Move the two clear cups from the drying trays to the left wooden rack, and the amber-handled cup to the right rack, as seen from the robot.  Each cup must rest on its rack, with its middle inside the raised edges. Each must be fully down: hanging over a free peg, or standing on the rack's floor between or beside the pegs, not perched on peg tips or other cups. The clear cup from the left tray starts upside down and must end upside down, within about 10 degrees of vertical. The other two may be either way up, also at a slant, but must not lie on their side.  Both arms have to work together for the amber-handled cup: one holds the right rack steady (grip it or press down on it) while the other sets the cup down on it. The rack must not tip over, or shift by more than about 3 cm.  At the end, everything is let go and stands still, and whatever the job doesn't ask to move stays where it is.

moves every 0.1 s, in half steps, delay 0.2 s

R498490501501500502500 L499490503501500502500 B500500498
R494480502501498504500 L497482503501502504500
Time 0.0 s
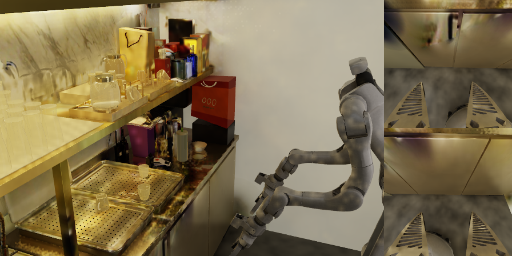C520 R584798718454587518536499593119e690691667 L538796610451586515533502594119e648691560 E500524

R489458504503496507500 L494460507503504507500
R487442505504494511500 L491442510504506511500
R479414506506492517500 L489418517508508516500
R473396508508490521500 L486400520509510518500
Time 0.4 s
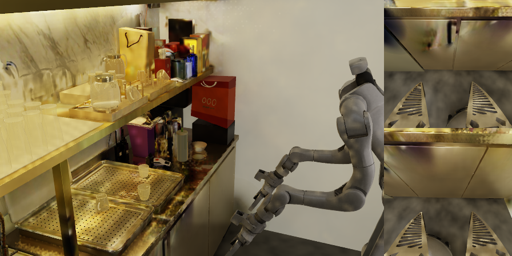C520 R580787719448583519534499594119e694690667 L535786612446582519536502593119e651690558 E500524

R466382511507490523500 L478386526512512521500
R460376513505488526500 L473380529515512522500
R451376518507488525500 L462380529513512523500
R442380517507488525500 L455382534512512521500
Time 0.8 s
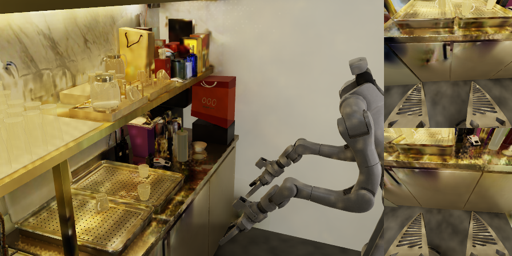C520 R572764722433572518527500596119e700690670 L530763617436571530543500590119e654688552 E500524

R432382517505488526500 L443384536514512520500
R422382521505488526500 L432386541515512522500
R414388522505490526500 L426392543512512521500
R412394522505490524500 L426400541511512519500
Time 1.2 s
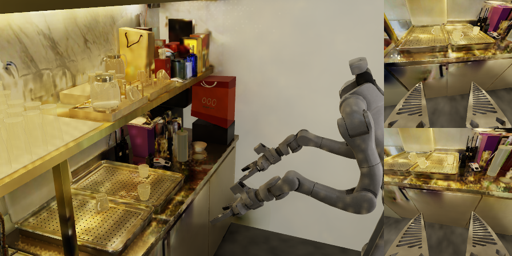C520 R560744725422561515519501598119e700690675 L520744624431560540549499587119e652688549 E500524

R425414517503490520500 L436416535511510517500
R438428517504492516500 L449434528507506514500
R459452511502496510500 L467458519505504509500
R473466508501498508500 L477472513504504505500
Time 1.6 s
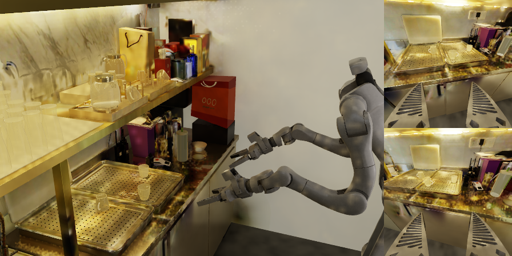C520 R546728728414550511513500599119e694692681 L508727630427549548555500584119e644688548 E500524

R487484505 L489486506
R495492504 L496494501
R499496503 L501498502
R498496501
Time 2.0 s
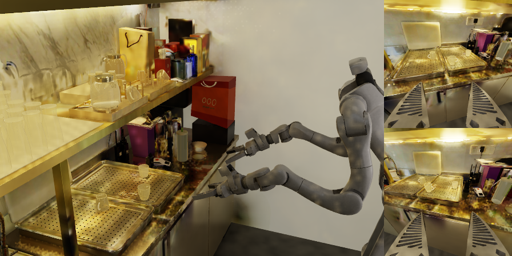C520 R543724729412547510512500599119e691692682 L505724632427547550556500583119e641688549 E500524

R498496501
R498496501
R498496501
hold
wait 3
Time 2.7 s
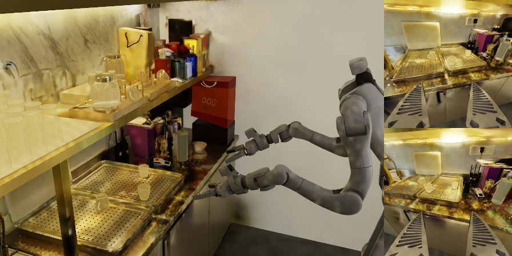C520 R542723729412546510512501599119e690692683 L505724632427547550557499582119e640688549 E500524

B505500500
B510501501
B515501501
B519501501
B521501501
B522501501
B522502501
B522502501
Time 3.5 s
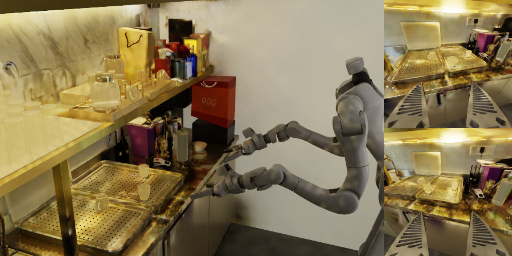C520 R538723730412546510512501599119e687692684 L501724634427547550557499582119e637688550 E500524

B522502502
B522502502
B522502502
B522503502
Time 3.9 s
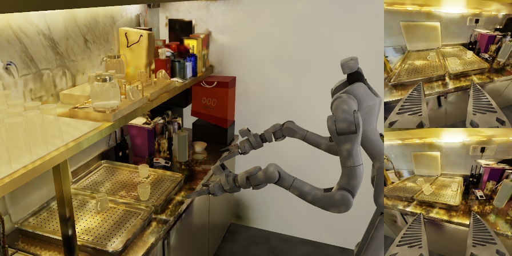C520 R533723732412546510512501599119e682692686 L496724635427547550556499583119e632688552 E500524

B522503502
B522503502
B522503502
B522503502
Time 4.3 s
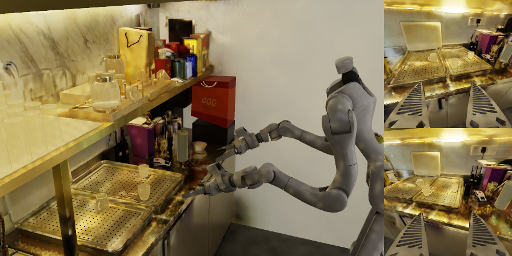C520 R528723733412546510511501599119e677692688 L492724636427547550556499583119e628688553 E500524

B522503502
B523503501
B523503501
B523503502
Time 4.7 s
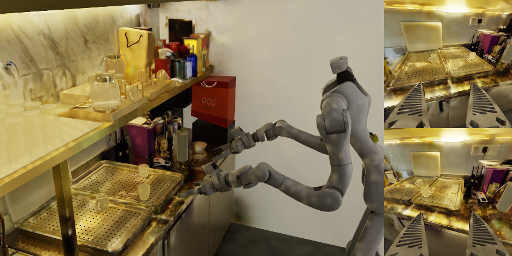C520 R523723734412546510511501599119e672692689 L487724637427547550556499583119e624688554 E500524

B523503502
B522502502
B522502502
B522502502
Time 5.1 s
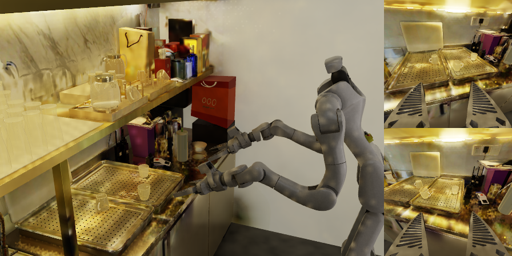C520 R518723735412546509511501599119e667692691 L482724638427547549556499583119e619688556 E500524

B522503502
B522503502
B522503502
B522503502
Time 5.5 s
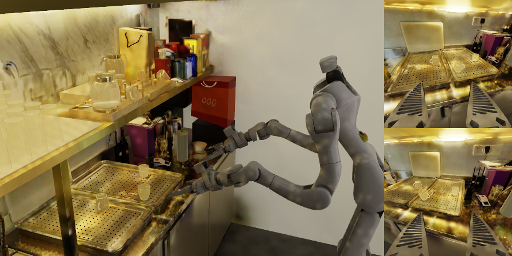C520 R512723736412546509510501599119e662692692 L477724639426547549555499583119e614688558 E500524

B522503502
B523503502
B523503501
B523503501
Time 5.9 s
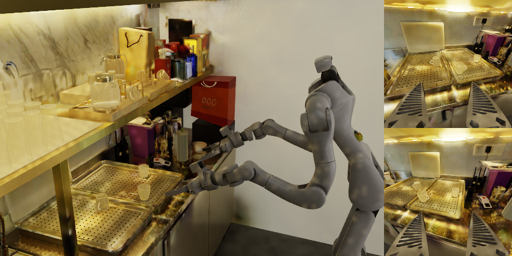C520 R508723737412546509510501599119e657692694 L473724640426547549555499584119e610688559 E500524

B523503502
B522503502
B522502502
B522502502
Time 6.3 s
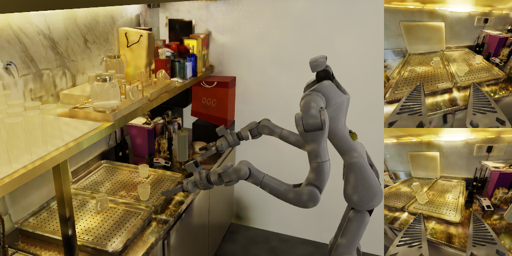C520 R503723738412546508510501600119e652692695 L468724641426547549555499584119e605688560 E500524

B522502502
B522503502
B522503502
B522503501
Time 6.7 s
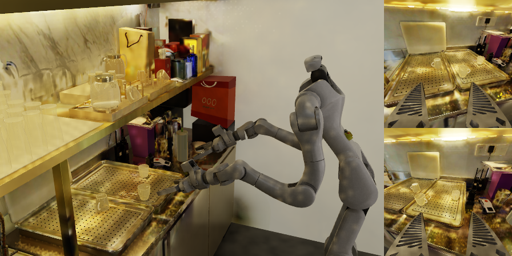C520 R498723739412546508509501600119e647692697 L463724642426547548554499584119e601688561 E500524

B522503501
B523503502
B523503502
B523503502
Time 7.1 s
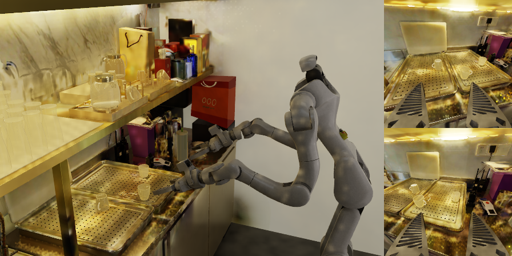C520 R493723740412546508509501600119e642692698 L458724643426547548554499584119e596688563 E500524

B523503502
B522502502
B522502502
B522502502
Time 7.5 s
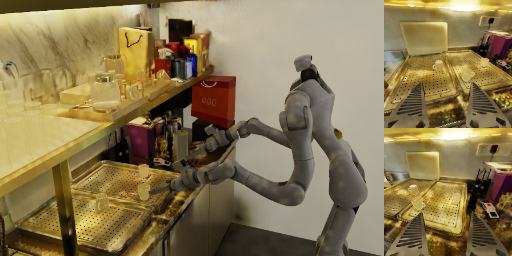C520 R487723741412546508509501600119e637692700 L453724643426547548554499584119e592688564 E500524

B522503502
B522503502
B522503501
B522503501
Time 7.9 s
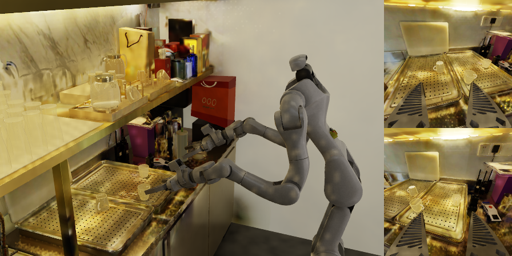C520 R482723742412546507508501600119e632692701 L448724644426547548554499584119e587688565 E500524

B523503502
B523503502
B523503502
B523503502
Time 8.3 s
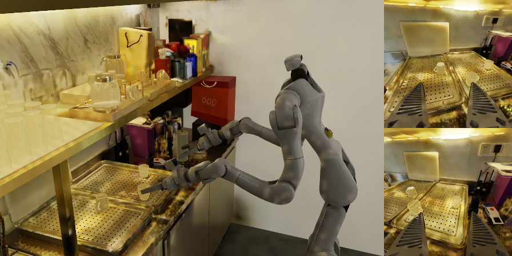C520 R477723743412546507508501600119e627692703 L443724645425547547553499585119e582688567 E500524

B522503502
B522502502
B522502502
B522502502
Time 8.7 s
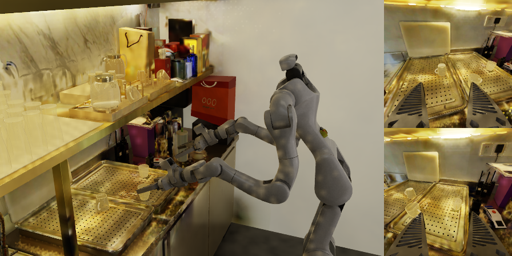C520 R472723744412546507508501600119e622692704 L439724646425547547553499585119e578688568 E500524

B522503501
B522503501
B523503502
B523503502
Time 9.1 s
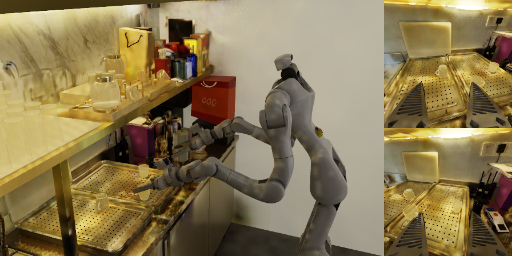C520 R466723745412546506508501600119e617692706 L433724647425547547553499585119e573688569 E500524

B523503502
B523503502
B522503502
B522502502
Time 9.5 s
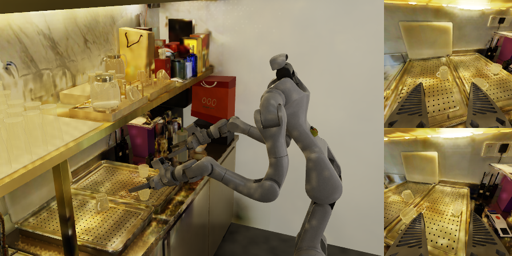C520 R462723746412546506507501600119e612692707 L429724648425547547553499585119e569688570 E500524

B522502502
B522502501
B522503501
B522503501
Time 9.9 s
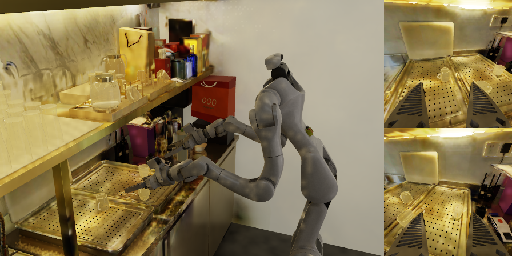C520 R457723747412546506507501600119e607692708 L424724648425547547552499585119e564688572 E500524

B522503502
B518503502
B513502501
B508502501
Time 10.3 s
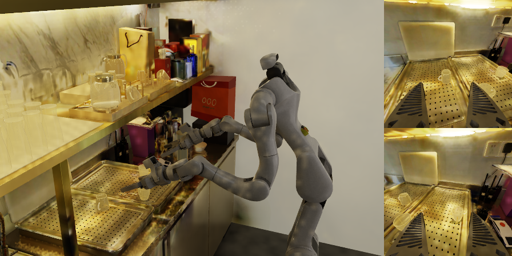C520 R452723748412546506507501600119e603692709 L419724649425547546552499585119e560688573 E500524

hold
hold
hold
hold
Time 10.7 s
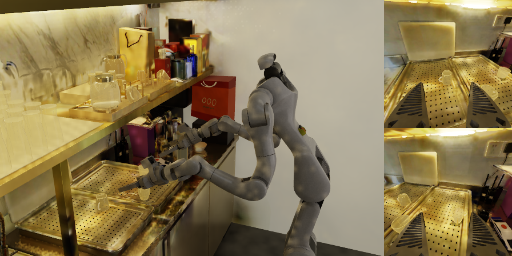C520 R450723748412546506507501600119e601692710 L418724649425547546552499585119e558688573 E500524

R495508504501500497476 L493506504499500498481
R490518509501502497476 L486512509499500498482
R475538520501506496491 L469528520499500496492
R463554528501508496500 L452540528496500495500
R447568538500510494500 L430548537494500495500
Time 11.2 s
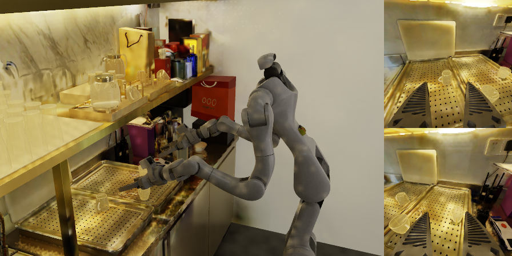C520 R447730751413549508509500600093e596692710 L414728652426549546552498585099e552688576 E500524

R439580544500512492500 L416554541494500495500
R442572541500510494500 L409556545496500495500
R448560535499508496500 L408556548496500495500
R463538522499506498500 L421546542494500495500
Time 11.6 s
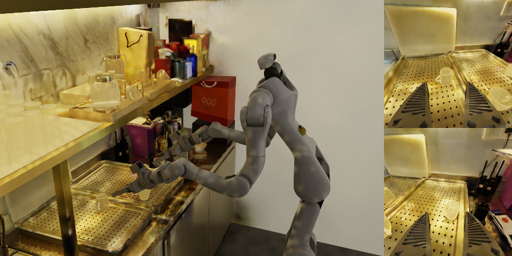C520 R439744758417554513516500599093e586692711 L402740660429553546553498585099e538687582 E500524

R473522513 L431536534495500497500
R485508505 L451522524
R494500502 L467512515497500499500
R497496499 L485504507
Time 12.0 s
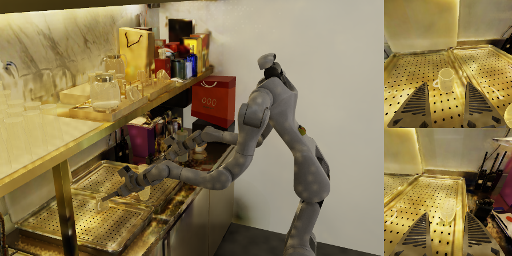C520 R433750762418555515518500598093e579691712 L389749667431557544553498585099e524683590 E500524

R497498499 L492498502
R497498499
R497498499
hold
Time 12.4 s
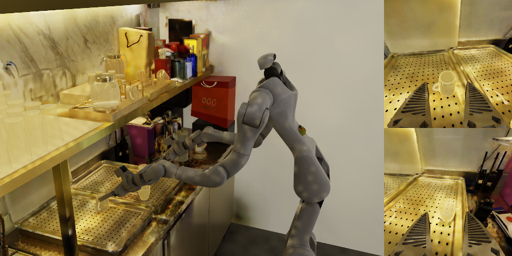C520 R433750762418555515518500598093e578691712 L387749668431557544553498585099e521682591 E500524

hold
hold
hold
hold
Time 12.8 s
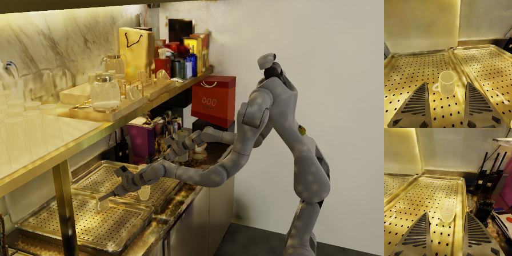C520 R433750762417554515518500598093e577691712 L387749668431557544553499585099e520682592 E500524

R492506500 L495508504
R482514502 L488514508
R468526506 L472518517
R457534509 L460522525
R451536511500502500500 L455524529
R451534511 L455522529
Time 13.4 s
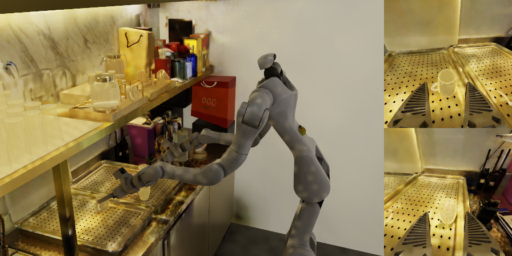C520 R428756762418555515518500598093e572689712 L383755671431558544553499585099e515679595 E500524

R461524508 L463512522
R469516508 L472504517
R482506503500502500495 L482498510501502502495
R492500502500502500495 L491494505501502502495
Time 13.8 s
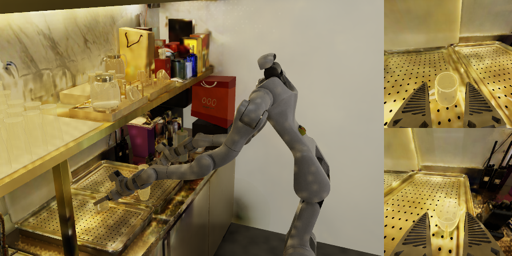C520 R420762764418555516519500598093e563687714 L377760675431558544553499585099e506673601 E500524

R498500501500500500492 L496494501501500502492
R503502501500500500492 L498498501501500502492
R500500500500500500492 L498496501501500502492
R503500501502500499492 L500498500500500500492
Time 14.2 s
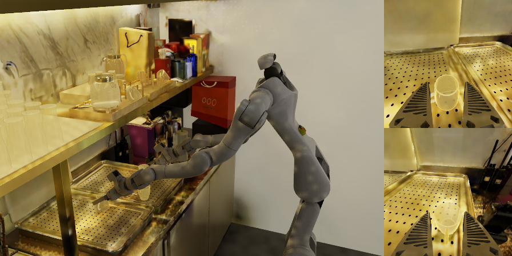C520 R419762764418555516519500598082e561686714 L376759675431557544554499584087e504671602 E500524

R503500501500500500492 L500498500500500500492
R503502501500500500492 L499500498500500500492
R504504501500500500492 L500500500500500500492
R502502499500500500492 L500500500500500500492
